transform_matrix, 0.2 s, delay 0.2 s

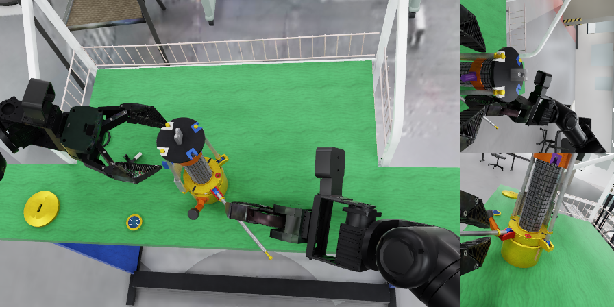R 378 -49 91, 27 85 -45, 26 -51 -82, 14. L 439 41 217, -4 -96 -27, -100 4 1, 71. Camera 160 -200 874, 38 19 -91, 10 -98 -16
right matrix: 0.930 0.255 0.265 0.378 -0.104 -0.510 0.854 -0.049 0.353 -0.822 -0.447 0.091; gripper: 0.014
left matrix: 0.001 -0.999 -0.043 0.439 -0.266 0.041 -0.963 0.041 0.964 0.013 -0.266 0.217; gripper: 0.071

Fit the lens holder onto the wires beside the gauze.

right matrix: 0.927 0.267 0.262 0.371 -0.097 -0.507 0.857 -0.072 0.362 -0.820 -0.444 0.104; gripper: 0.015
left matrix: -0.004 -0.999 0.034 0.447 -0.299 -0.031 -0.954 0.082 0.954 -0.014 -0.299 0.221; gripper: 0.072
